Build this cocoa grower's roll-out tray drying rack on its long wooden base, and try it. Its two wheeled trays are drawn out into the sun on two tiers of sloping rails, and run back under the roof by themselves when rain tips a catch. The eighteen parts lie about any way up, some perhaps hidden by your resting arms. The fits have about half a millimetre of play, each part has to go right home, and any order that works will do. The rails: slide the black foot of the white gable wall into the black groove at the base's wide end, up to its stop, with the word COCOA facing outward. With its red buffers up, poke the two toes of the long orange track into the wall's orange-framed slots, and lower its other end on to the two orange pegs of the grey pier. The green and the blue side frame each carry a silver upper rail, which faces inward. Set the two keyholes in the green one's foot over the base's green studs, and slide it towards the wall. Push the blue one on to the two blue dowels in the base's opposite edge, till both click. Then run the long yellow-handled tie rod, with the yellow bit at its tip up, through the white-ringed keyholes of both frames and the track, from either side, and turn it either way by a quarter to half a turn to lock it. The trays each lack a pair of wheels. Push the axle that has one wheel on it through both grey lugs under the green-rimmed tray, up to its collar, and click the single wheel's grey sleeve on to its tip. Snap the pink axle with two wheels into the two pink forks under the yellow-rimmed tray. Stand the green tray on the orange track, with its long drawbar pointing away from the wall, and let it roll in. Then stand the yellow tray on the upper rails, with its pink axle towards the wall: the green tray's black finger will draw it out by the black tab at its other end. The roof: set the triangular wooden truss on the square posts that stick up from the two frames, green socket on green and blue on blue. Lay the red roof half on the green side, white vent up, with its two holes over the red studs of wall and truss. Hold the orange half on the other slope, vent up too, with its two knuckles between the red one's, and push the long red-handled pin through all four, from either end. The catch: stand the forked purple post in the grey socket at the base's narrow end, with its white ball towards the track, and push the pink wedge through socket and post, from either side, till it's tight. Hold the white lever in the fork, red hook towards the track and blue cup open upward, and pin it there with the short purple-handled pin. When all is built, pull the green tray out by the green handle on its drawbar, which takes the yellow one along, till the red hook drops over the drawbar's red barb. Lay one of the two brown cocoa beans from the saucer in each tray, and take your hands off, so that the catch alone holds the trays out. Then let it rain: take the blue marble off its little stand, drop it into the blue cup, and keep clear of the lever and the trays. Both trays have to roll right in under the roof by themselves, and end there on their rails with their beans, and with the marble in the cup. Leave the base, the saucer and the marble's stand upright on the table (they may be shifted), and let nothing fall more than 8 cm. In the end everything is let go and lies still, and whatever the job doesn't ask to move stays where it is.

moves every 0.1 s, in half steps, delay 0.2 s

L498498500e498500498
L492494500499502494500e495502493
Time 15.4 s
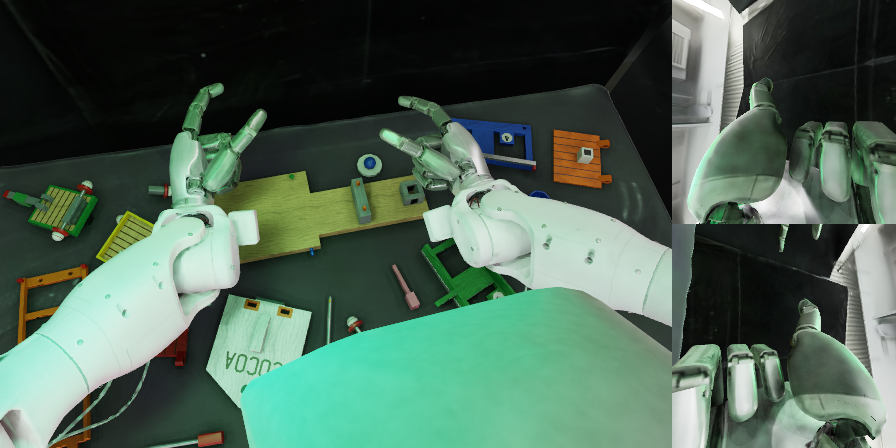C565 R523661363407495536470454417095e610623277 L470647361570484569441540570095e420617248

L484490498498506489500e491506484
L472486496497510485500e485508476
L463480493496512483500e482508469
L455476490496514483500e480510463
L450470484497516485500e477508458
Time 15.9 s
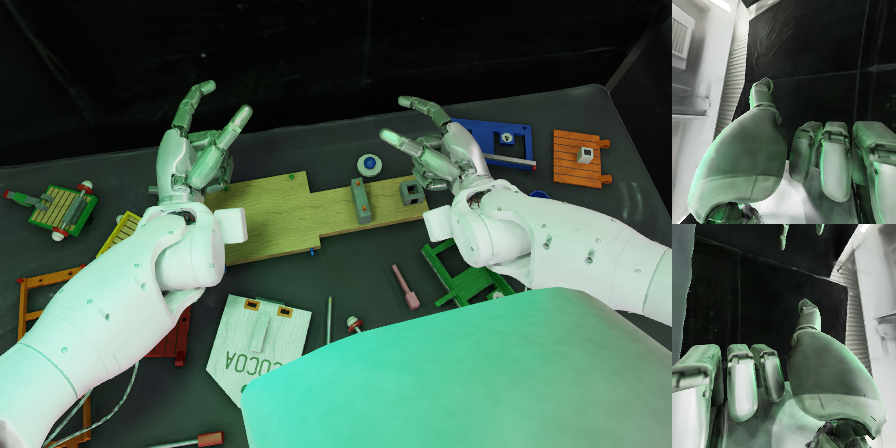C565 R523661363407495536470454417095e610623277 L465644360572479565449546572095e418619244

L444468477496520489500e476506453
L440466468497522493500e475504449
L436466459498524498500e475500447
L435466450497526505500e475494447
L435468442495526511500e476490445
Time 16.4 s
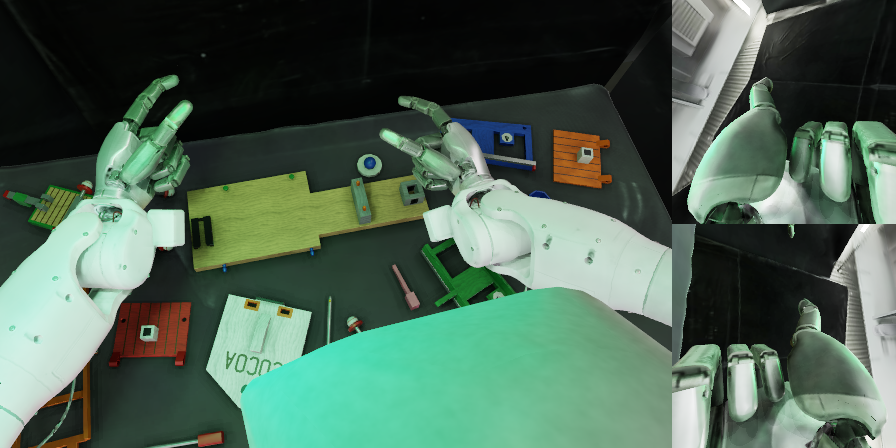C565 R523661363407495536470454417095e610623277 L452635354581472552468553579095e412620232

L439472437494526517500e477488448
L443478434493524521500e479484450
L446484430492522525500e482482455
L450488431490522526500e483480459
L455492436490520526500e487480466
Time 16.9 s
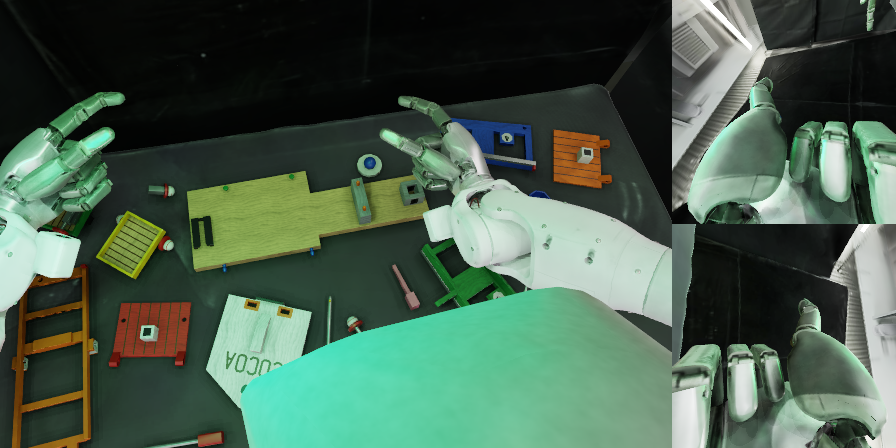C565 R523661363407495536470454417095e610623277 L436627338594486532480554582095e406617219

L462496444492516527500e488482471
L468498452491512522500e491484477
L477498464492510517500e493488484
L486500480496506509500e496492491
L495500493e499498496
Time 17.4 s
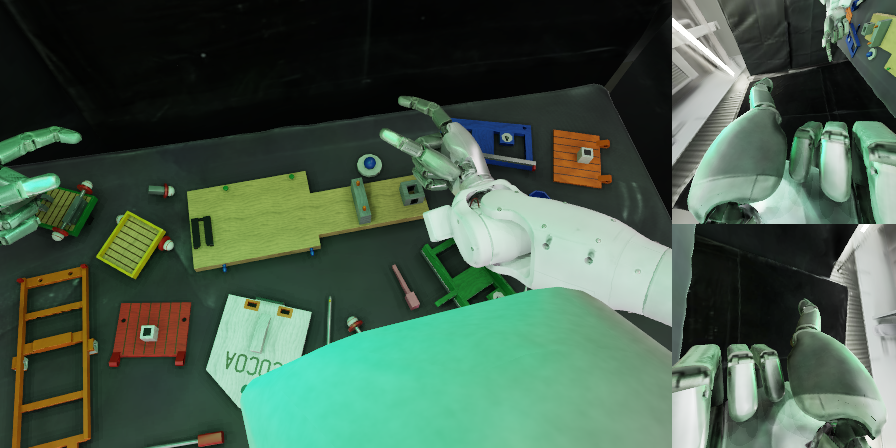C565 R523661363407495536470454417095e610623277 L426625323598510517481556580095e403613211

hold
hold
hold
hold
R502498500e502500498
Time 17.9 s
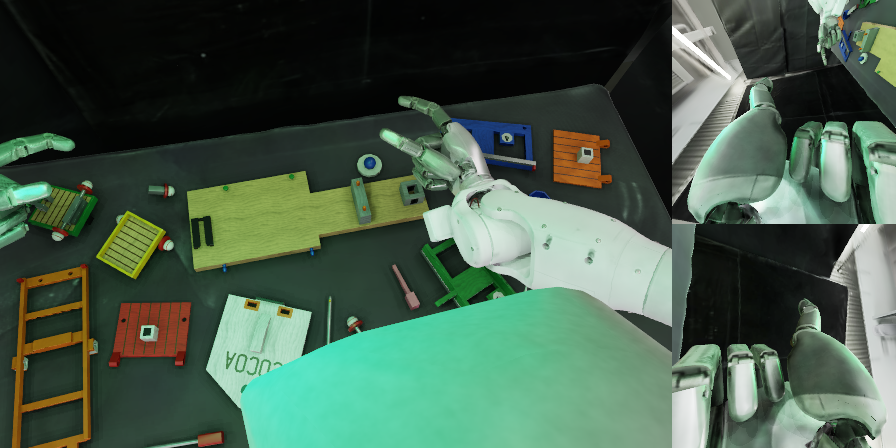C565 R523661363407495536470454417095e610623276 L425625322598513515480557580095e403612211

R508490502497496505500e508502494
R516480504493492511500e517502488
R524472503491490512500e525502481
R533462501491486514500e530502476
R543452500491482514500e535500471
R550446495491480510500e539496466
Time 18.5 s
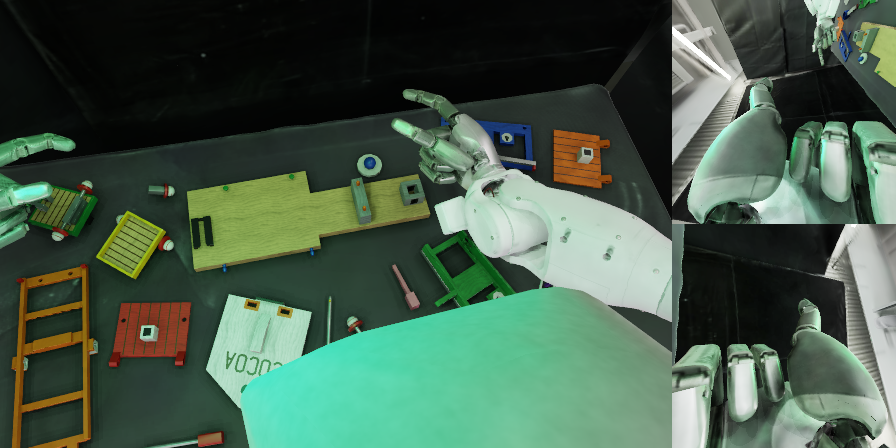C565 R527655364405489530480447417095e614623273 L425625322598513515480557580095e403612211

R558440489494476507500e541494464
R564438480498474502500e541490462
R568440473501474496500e541486462
R568444464502472490500e540482462
R567448458504472482500e537480463
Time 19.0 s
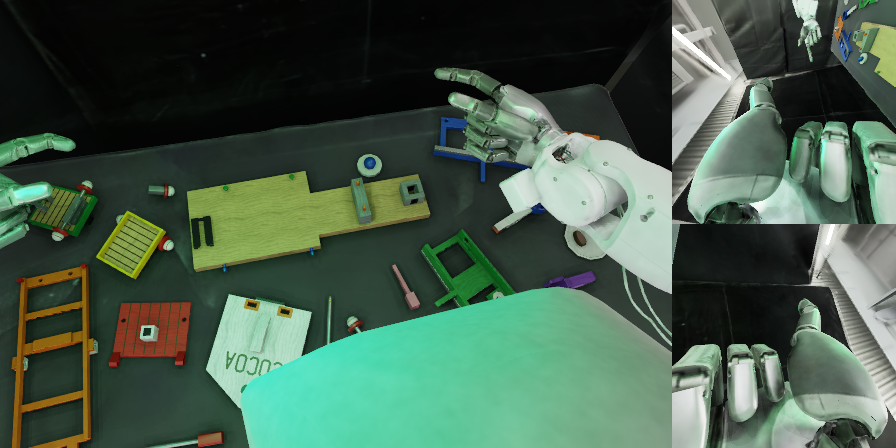C565 R541640361402484510501442418095e624622265 L425625322598513515480557580095e403612211

R566456454505474479500e535478465
R562466455505476477500e530478470
R557474458506480475500e524480475
R547480464505484477500e519482480
R535488473502488482500e513486487
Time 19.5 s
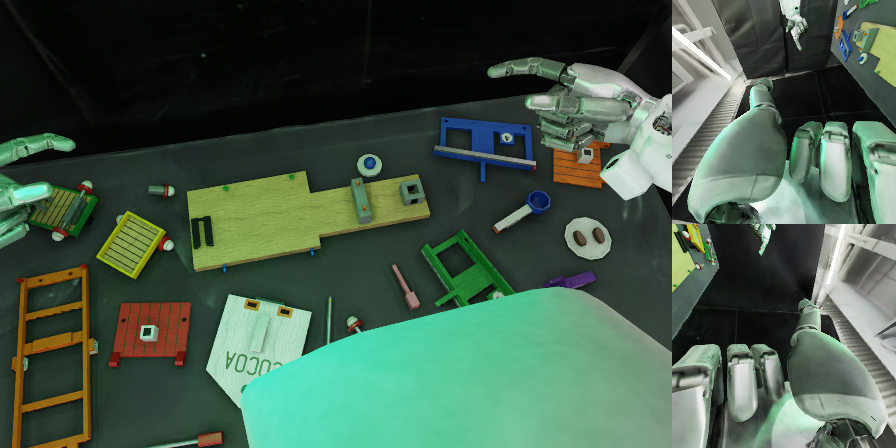C565 R559627348401504483512445418095e633617256 L425625322598513515480557580095e403612211

R520494484500492490500e508492494
R508498494e503496497
hold
hold
hold
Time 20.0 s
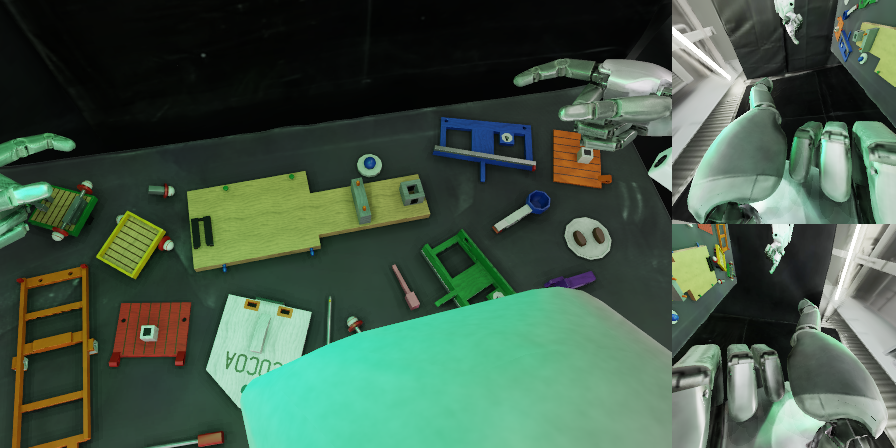C565 R563625345403512477513444418095e635614253 L425625322598513515480557580095e403612211

hold
L500500500500500500460
L500500500500500500460
L500500500500500500463
L500500500500500500482
L500500500500500500492
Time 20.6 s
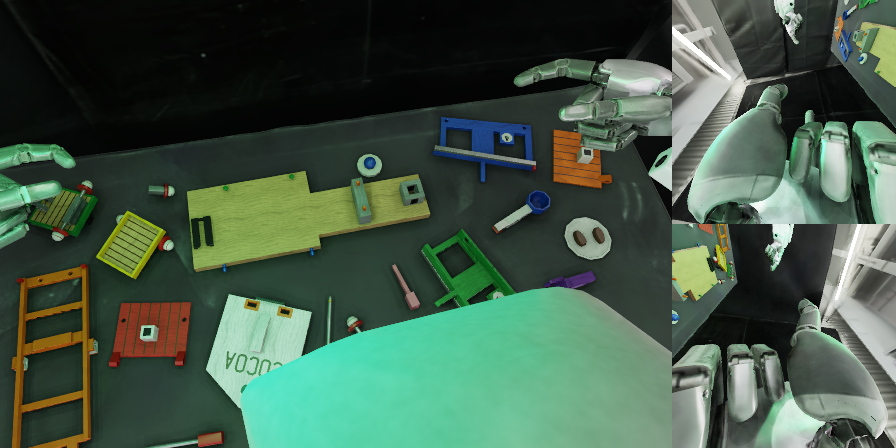C565 R563625345403512477512444418095e635614253 L425625322598513515480557580046e403612211

hold
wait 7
Le500500500
L502496502501498496500e500500498
L503490503502498492500e500500498
L507482504505498487500e501500496
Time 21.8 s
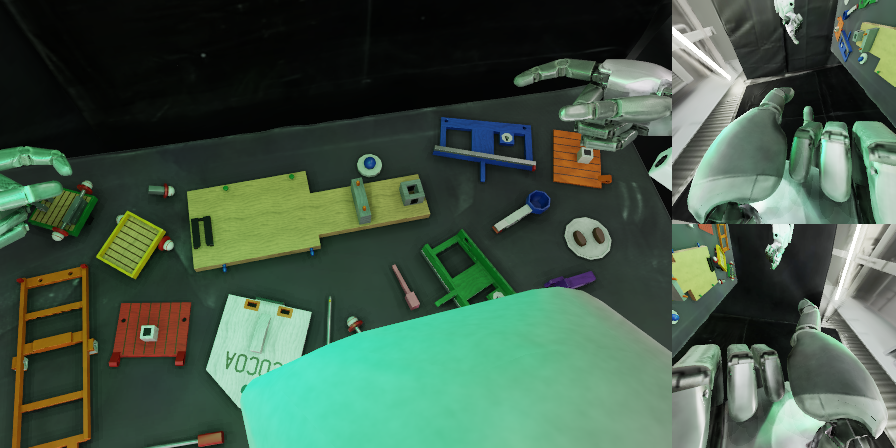C565 R563625345403512477512444418095e635614253 L425625322598512515480557580031e403612210

L509478506504496482500e501500496
L507474506503494478500e499502494
L507470506503492476500e500502492
L506468508504490472500e500500492
L502466509505490468500e500500492
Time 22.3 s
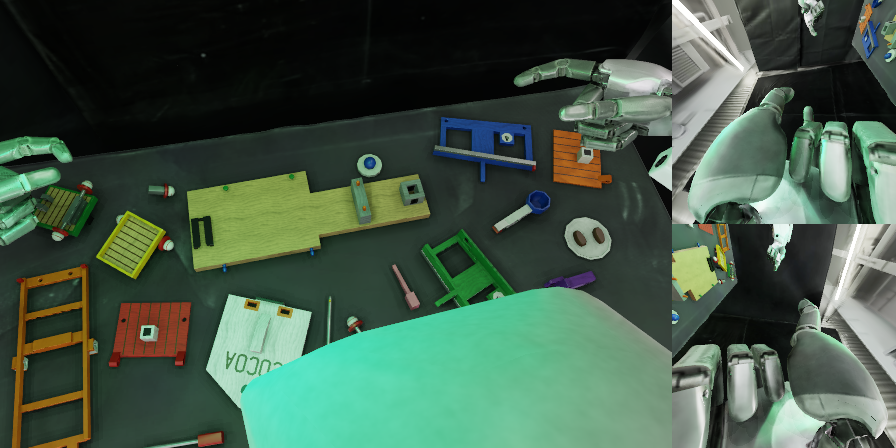C565 R563625345403512477512444418095e635614253 L427620323598497519486557581032e403612210

L498466508504490466500e500500492
L496466509500488463500e500500492
L491468510499486461500e500500490
L485472511497484458500e500502490
L479478512493484457500e500502490
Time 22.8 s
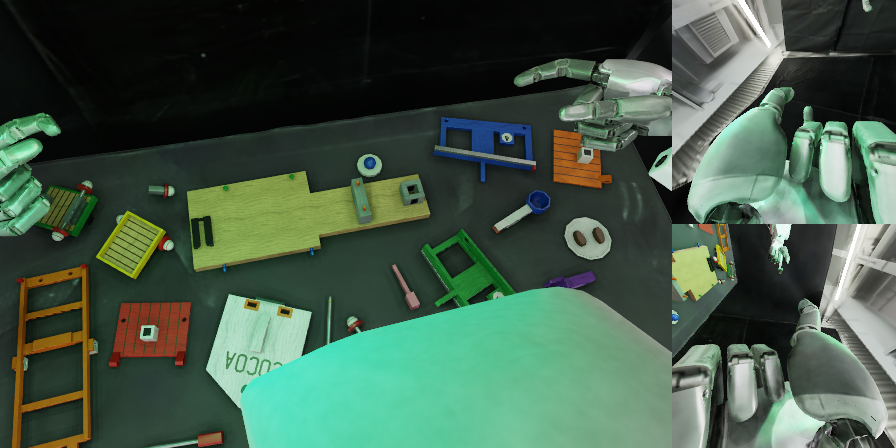C565 R563625345403512477512444418095e635614253 L427610326589466529496558582032e403612207

L473486512492482455500e500500490
L469494511490480455500e501500488
L466506513486480452500e501500488
L464516512483480451500e500498490
L465528510478480452500e499498487
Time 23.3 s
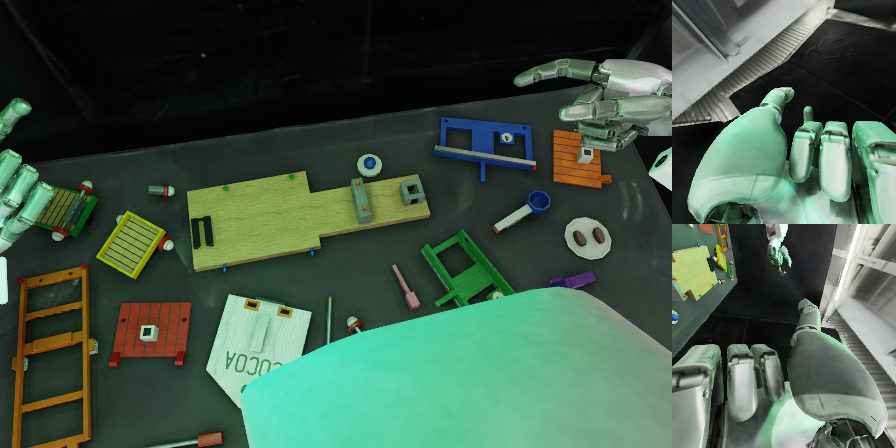C565 R563625345403512477512444418095e635614253 L419607329558434548509563577032e403613204

L465542508474480451500e501498488
L468554505472482453500e501498488
L473568500470482454500e501498488
L480578497466482453500e501498488
L492588492462486452500e501498488
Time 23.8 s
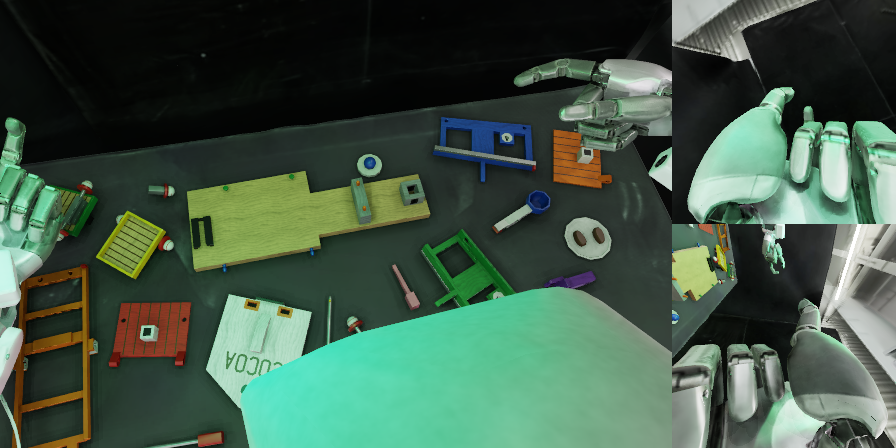C565 R563625345403512477512444418095e635614253 L411617331519430569526572565032e403612201

L502594484461488454500e501498488
L511600478459488456500e501496488
L521604470456490457500e500496490
L533604462456494457500e501496488
L543602456456496459500e500496490
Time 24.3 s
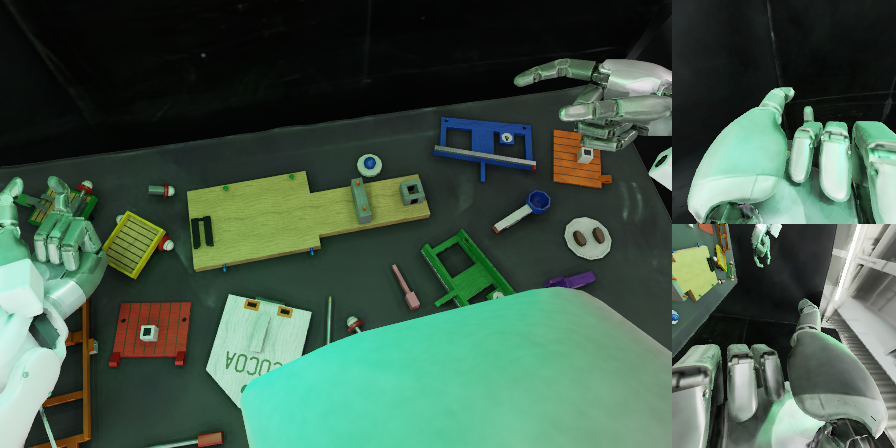C565 R563625345403512477512444418095e635614253 L412642327484460590551575542032e403612198

L553596449456498461500e500496490
L561588442458500462500e500496490
L565580439458502462500e500496490
L570570436459504464500e500496492
L575560433461506464500e500496492
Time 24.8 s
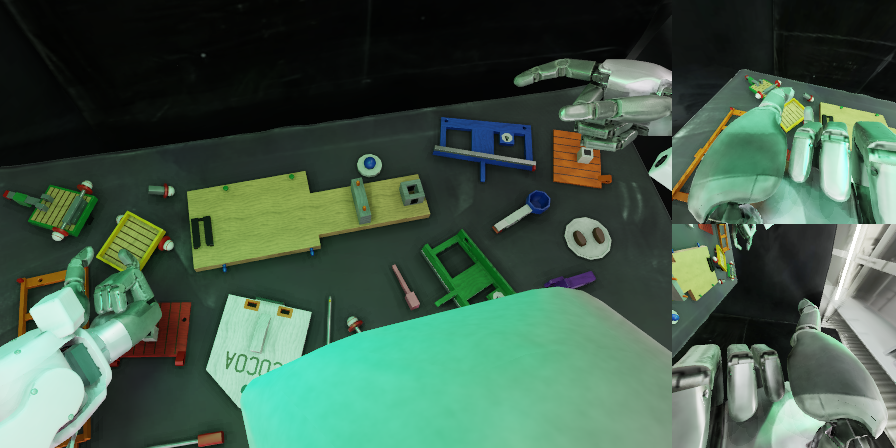C565 R563625345403512477512444418095e635614253 L426667313476507597578561515032e403611195

L577550432462508467500e500496492
L575540431466508468500e500496492
L572532435470508470500e500496492
L568524438471508473500e499496494
L563514441473508473500e499496494
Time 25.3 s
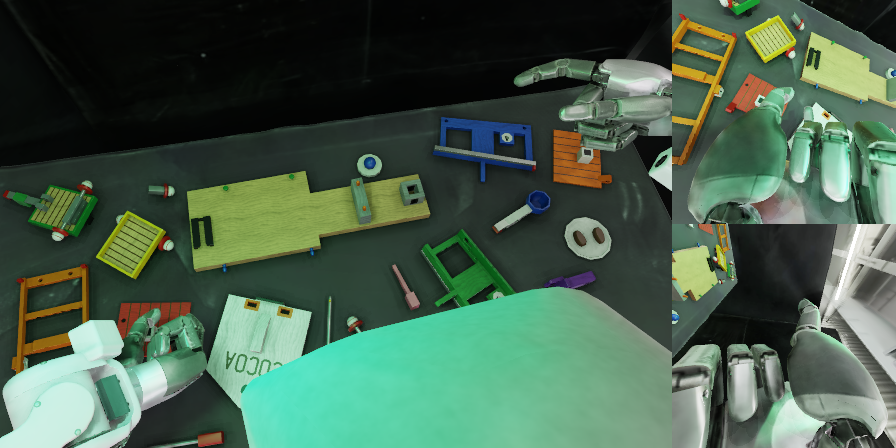C565 R563625345403512477512444418095e635614253 L448681294492548587594532491032e403610193

L558508446477508476500e499496494
L552504452480506479500e499498496
L545502457482506481500e501498496
L537500463485506484500e501498496
L529498472489504487500e500498498
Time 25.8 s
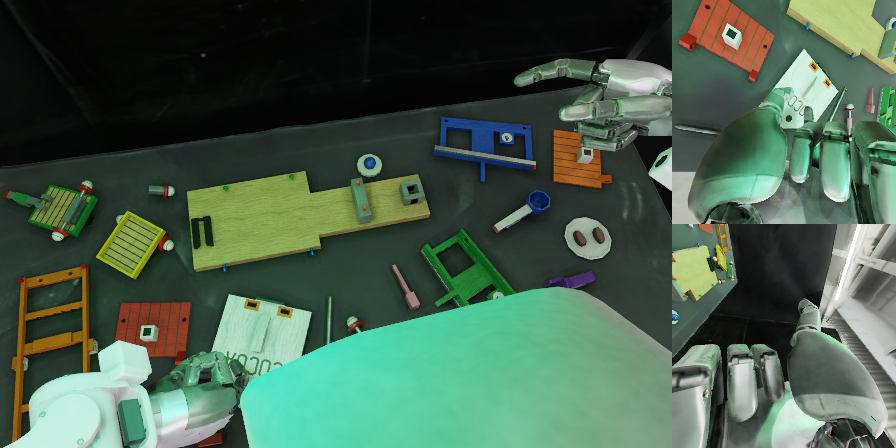C565 R563625345403512477512444418095e635614253 L462683281509564577598509481032e403609192

L519498482492502492500e500498498
L510498490e500498500
L503500495e500498500
hold
hold
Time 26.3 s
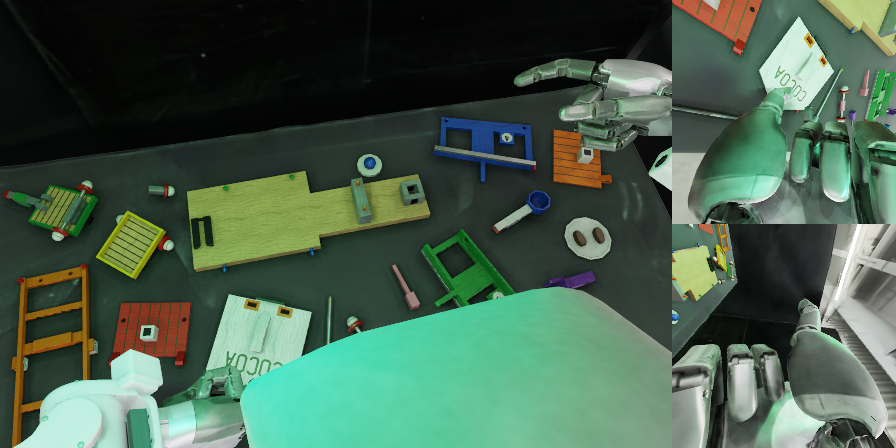C565 R563625345403512477512444418095e635614253 L468682276516568571598500478032e403610192

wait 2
L497512512e508522500
L498536536e528568504
L512550554e543600516
L524538547e541582520
L515514522e520536511
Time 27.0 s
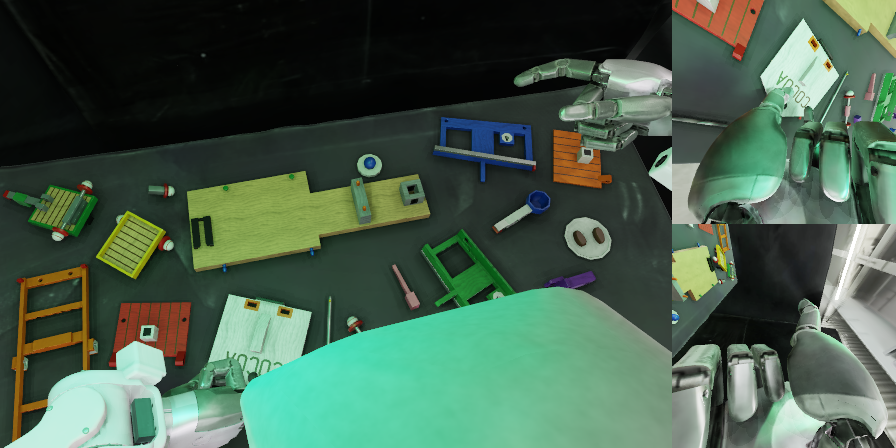C565 R563625345403512477512444418095e635614253 L467688280515569571598500478032e406616192

L503502505
hold
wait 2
L503506505
L504510509
L506510512e493494523
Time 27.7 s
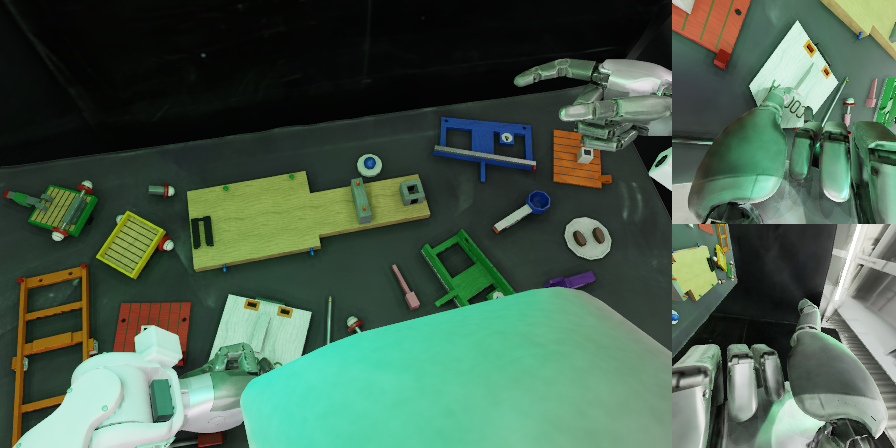C565 R563625345403512477512444418095e635614253 L470691285516568571598500478032e410625195

L504510511e485486527
L499508512
L501506506
L503504505
L503506505e489486522
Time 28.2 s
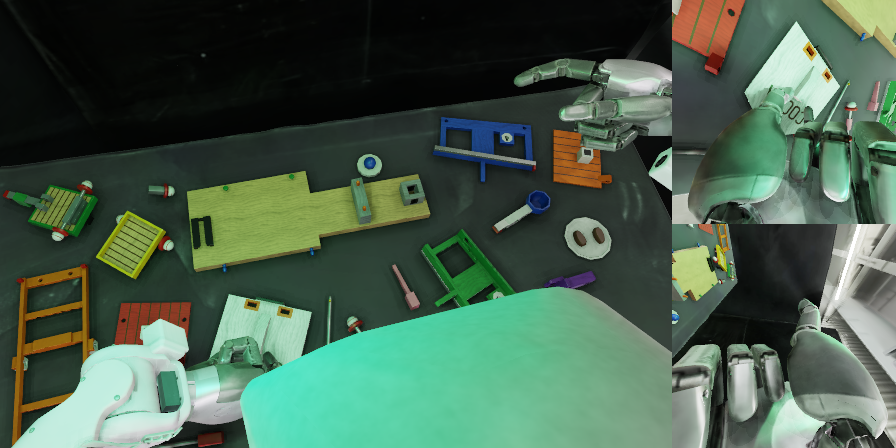C565 R563625345403512477512444418095e635614253 L470694287516568571598500478032e410625199

L503506507e486482525
L498504510
L503504507
L503504505
L501504504e495492513
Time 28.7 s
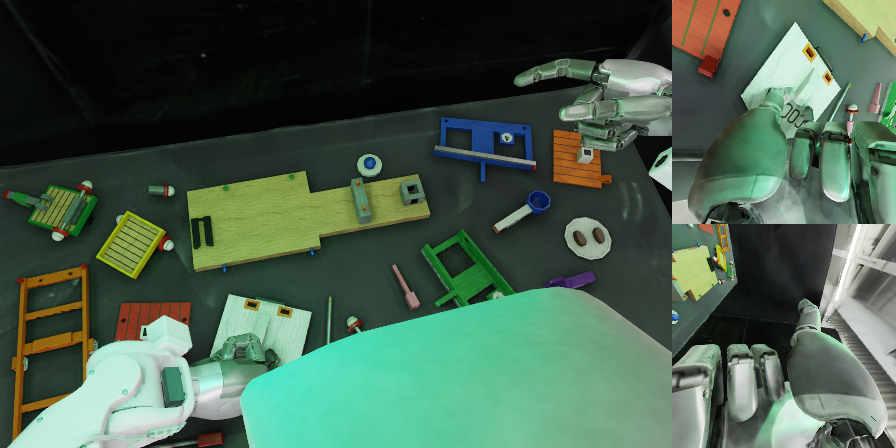C565 R563625345403512477512444418095e635614253 L471695289516568571598500478032e409624202

L501506504e492490517
L501504506
L503504505
L502506502500500498487
L500506500500500498487
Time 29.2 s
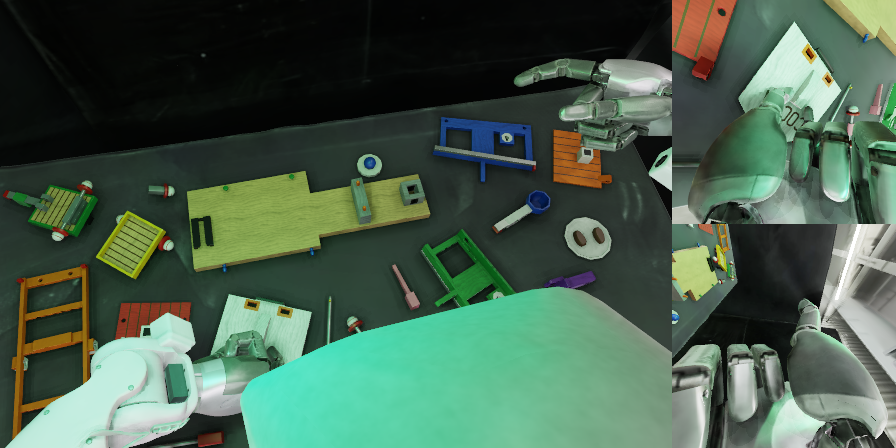C565 R563625345403512477512444418095e635614253 L472697290516568571598500478032e408624205

L501506496500500500494
L503506497e494492509
L502504498500500500483e494492509
L498498502500500500483
L498498502500500500488
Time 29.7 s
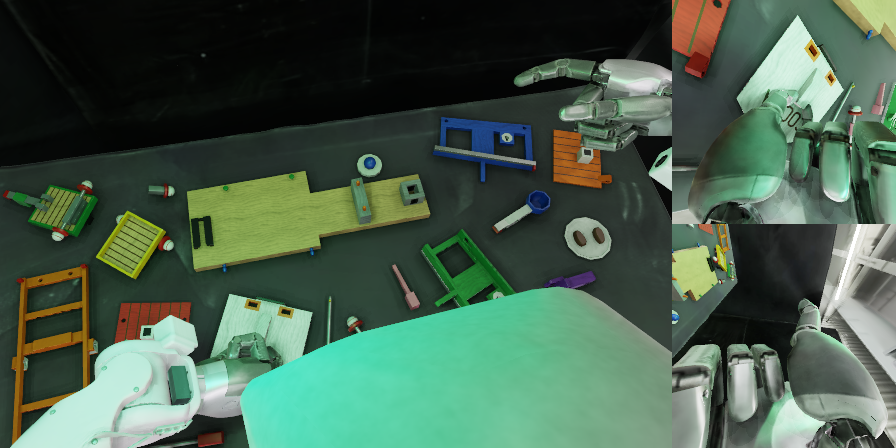C565 R563625345403512477512444418095e635614253 L472698289516568571598499478016e408624205

L500500502500500500488
L500500500500500500488
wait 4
L500488500
L500476500
L500482502
L500482502
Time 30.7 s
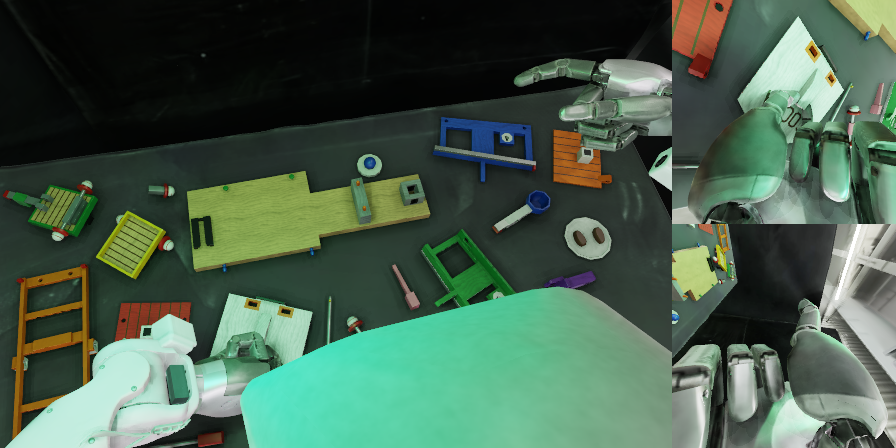C565 R563625345403512477512444418095e635614253 L472696289516568571598499478014e407622206

L500476500
L498482502
L498492502
L500494500e492486508
L500496500e494488507
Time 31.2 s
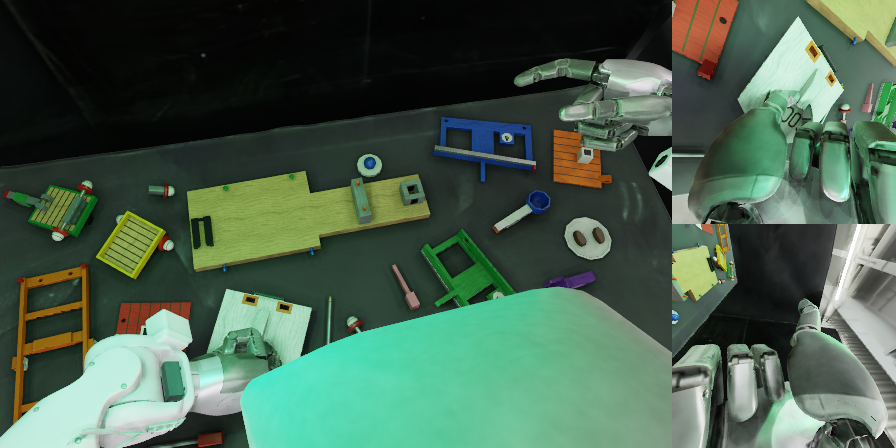C565 R563625345403512477512444418095e635614253 L472692290516568571598499478014e406620206

L498496502
hold
hold
hold
L499488504505506503490
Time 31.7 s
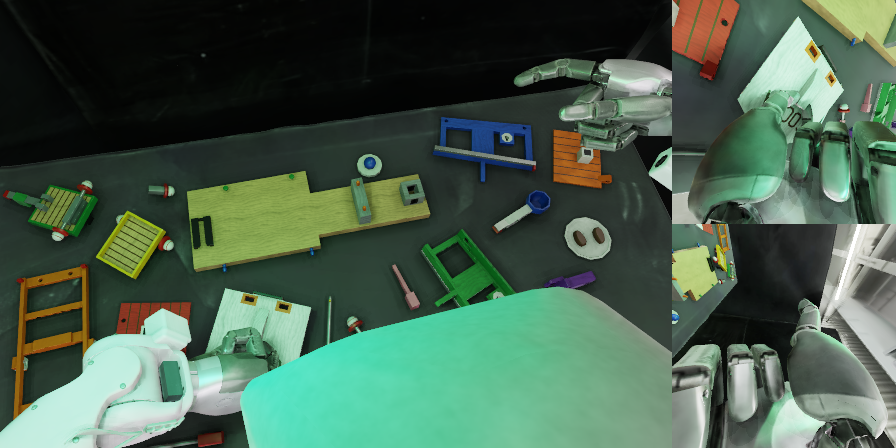C565 R563625345403512477512444418095e635614253 L472691290516568571598500478014e405618206

L497476505508510508490
L494472507510512510490
L495484505506508508490
L494486507512512511490
L492480508518520519490
L491478510520524521490e490478508
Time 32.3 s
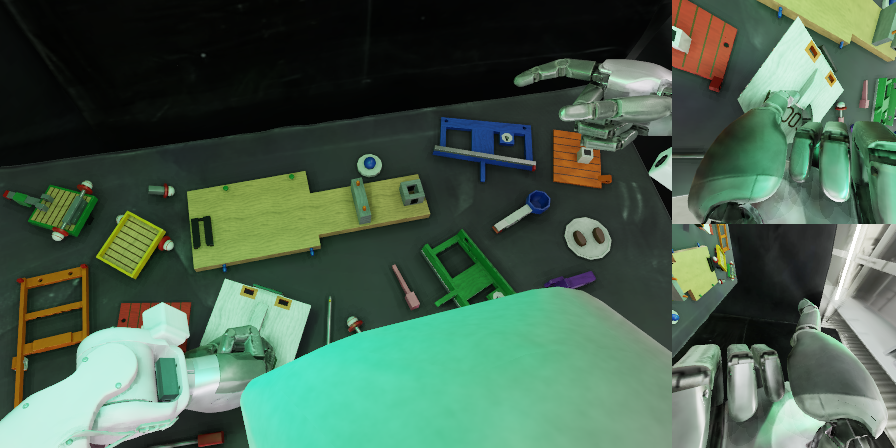C565 R563625345403512477512444418095e635614253 L471686291518564574595508470014e404615207

L491480510520524521490e491478510
L491480512522522519490
L491484510522522519490
L491486510520524519490
L491484512520524519490
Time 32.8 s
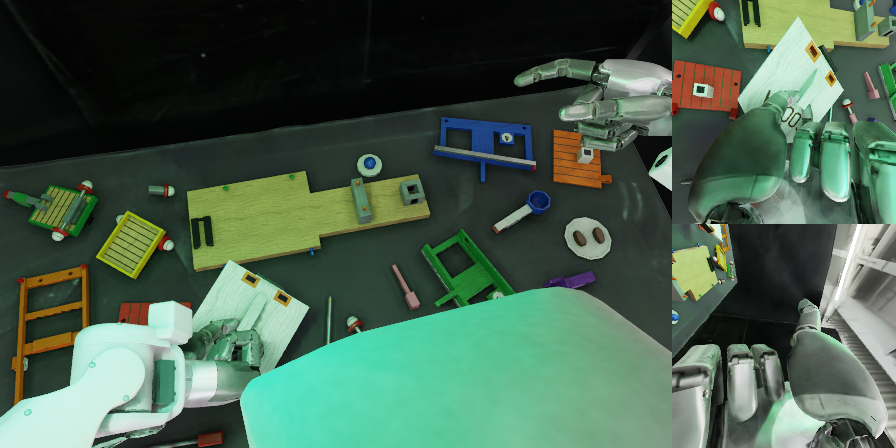C565 R563625345403512477512444418095e635614253 L469682293523553581583532455014e402611208

L491486510520522521490
L491486510520522521490
L491488510520524519490e494480507
L491488510520524519490e494478509
L491486512522522521490
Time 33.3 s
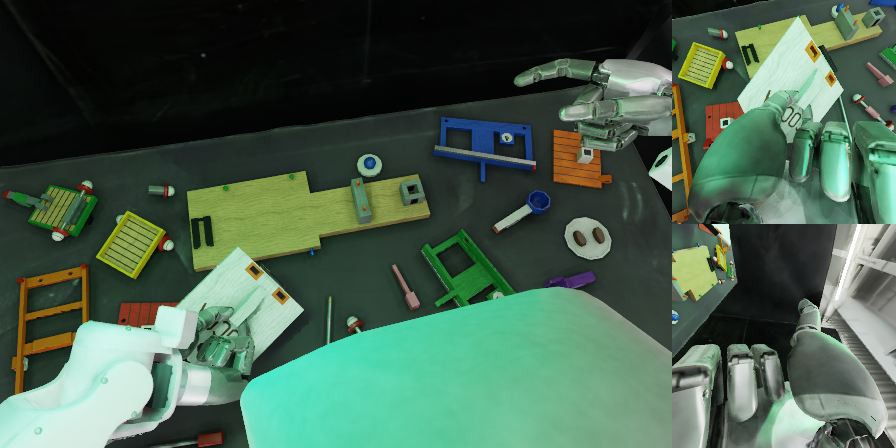C565 R563625345403512477512444418095e635614253 L466678296533543584564556447014e402609208

L491488510520522521490
L491490510520524519490
L491490510520524519490
L491490510520522519490
L491490510520522519490
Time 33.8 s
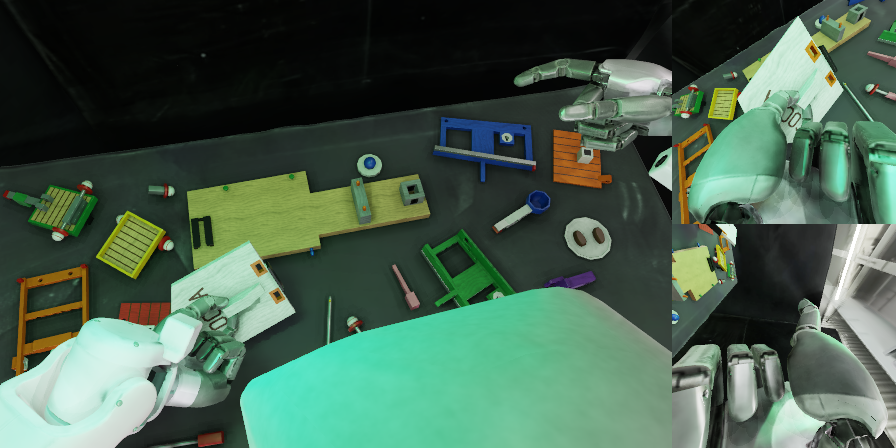C565 R563625345403512477512444418095e635614253 L464676299544534583539576448014e401606209

L491492510520524521490
L491492510522524521490
L491492510518520519490
L492494508515518516490e497484505
L494494507514516511490e497486505
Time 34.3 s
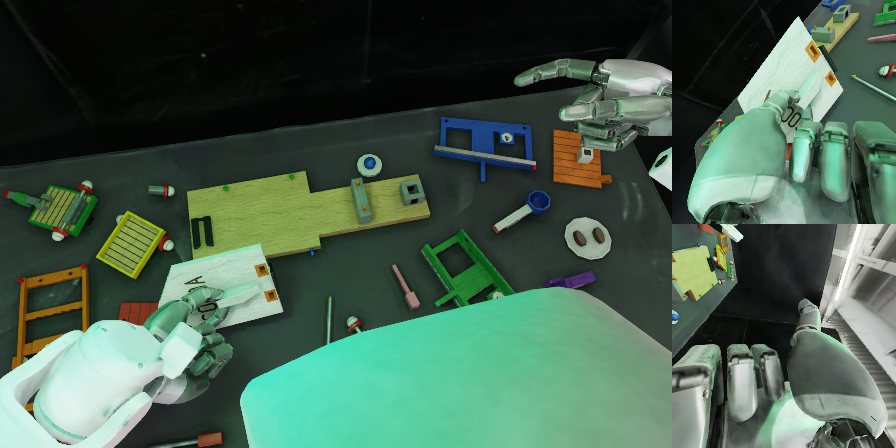C565 R563625345403512477512444418095e635614253 L461674301556528578513590458014e400603209

L494492509514514511490
L494496507512512511490
L495496505510512510490
L497498505508510508490
L497498505510510509490
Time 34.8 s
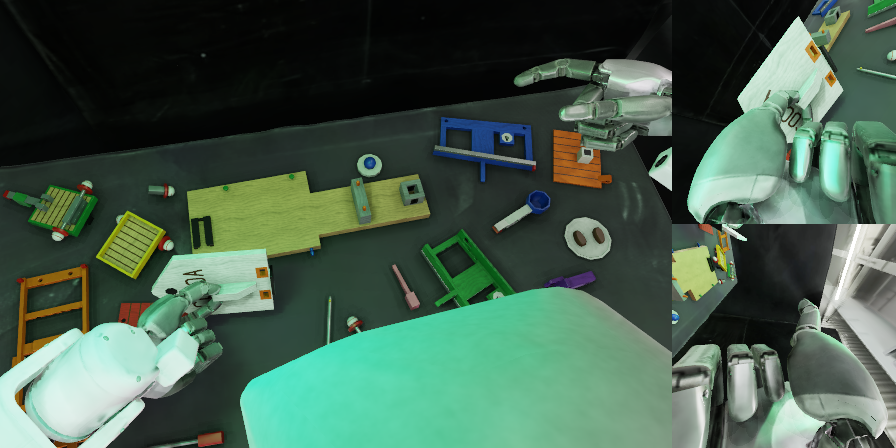C565 R563625345403512477512444418095e635614253 L460672303563526573498595469014e399601209

L497496505510512510490
L495496505510512510490
L495496505510512510490
L497500503507506506490
L497498503507506506490
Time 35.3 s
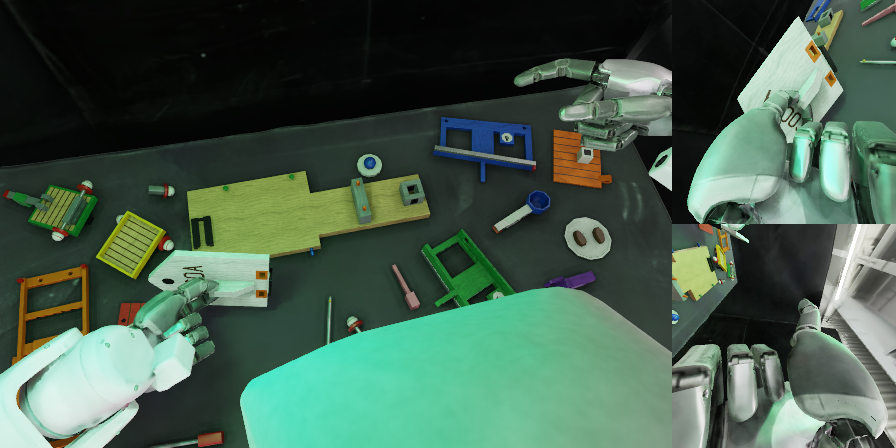C565 R563625345403512477512444418095e635614253 L459672305568525569486597478014e399600209

L497498503508510508490
L495498505510512510490
L495498505510512510490
L497498503507506506490
hold
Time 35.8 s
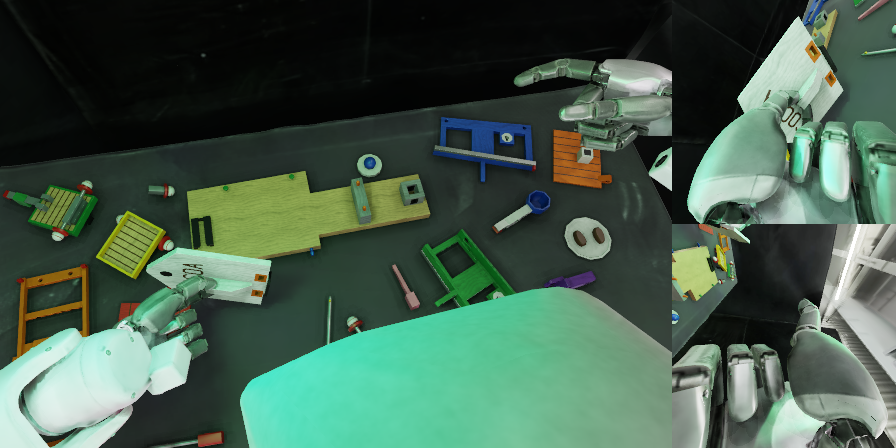C565 R563625345403512477512444418095e635614253 L458671306573526564476596489014e399600209

hold
hold
hold
L497498505508510508490
L492496508516520518490
L490496510520524521490
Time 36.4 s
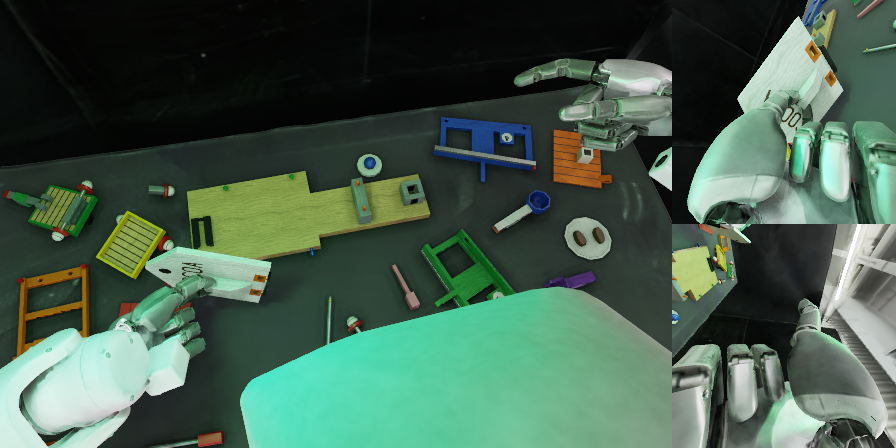C565 R563625345403512477512444418095e635614253 L457671306573525563474596491014e399600209

L491496510520524519490
L491496510520524519490
L491496512520522521490
L491496512520522521490
L491496510522524519490
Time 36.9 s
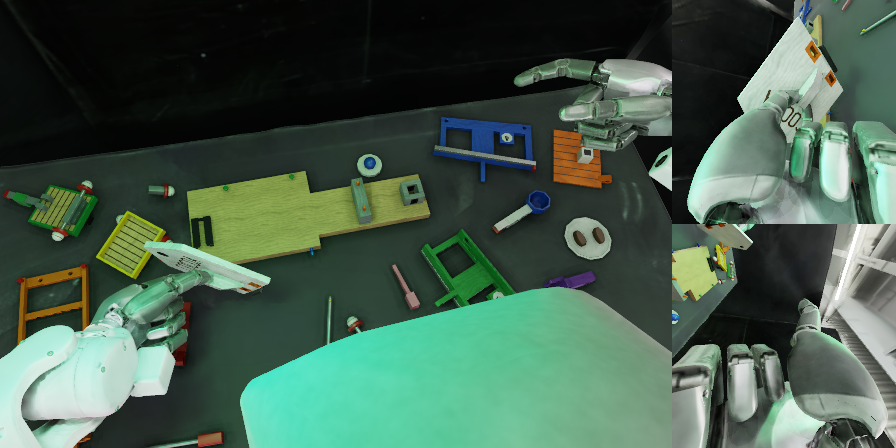C565 R563625345403512477512444418095e635614253 L455670309581529551458589516014e399599210

L491498510522524519490
L491498510520522521490
L491498510520522521490
L491498512520524519490
L491500512520524519490
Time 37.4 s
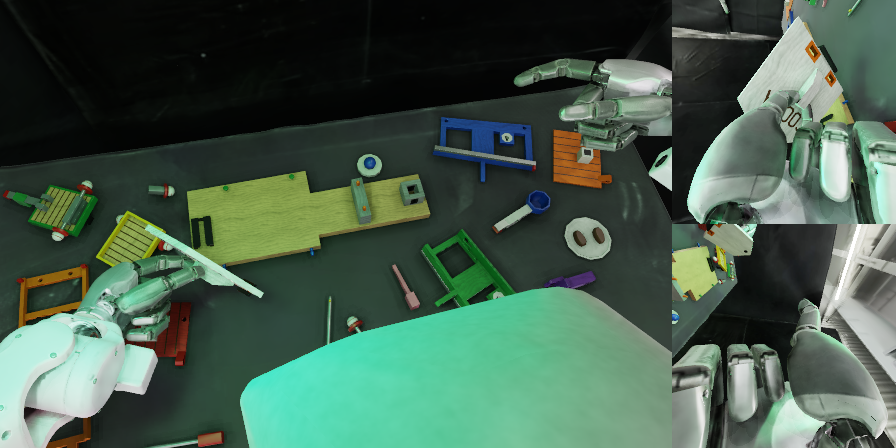C565 R563625345403512477512444418095e635614253 L453669312584537539448574542014e399600211

L493500511522522521490
L493500511522522521490
L491500510520524519490
L491500510520524519490
L491502510520522519490
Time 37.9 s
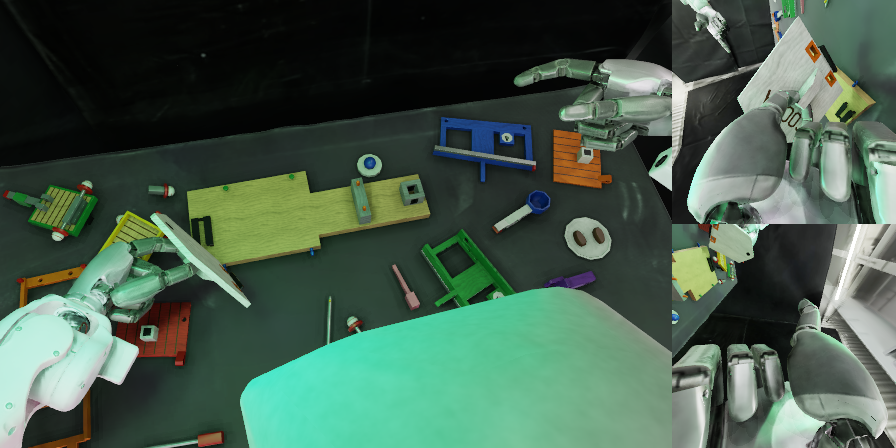C565 R563625345403512477512444418095e635614253 L450669315584546529448554566014e400601213

L493502513520522519490
L493504513520524521490
L493504511520524521490
L491506510520524519490
L491508510522524519490
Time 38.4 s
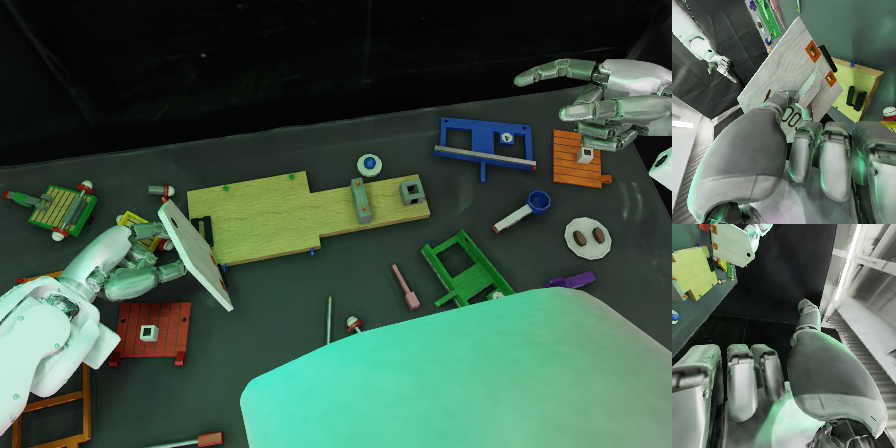C565 R563625345403512477512444418095e635614253 L448670318579557520457530585014e400602216

L493508511522522519490
L496504507512512511490
L499506506506508508490
L497510505510510510490
L496510507510512510490
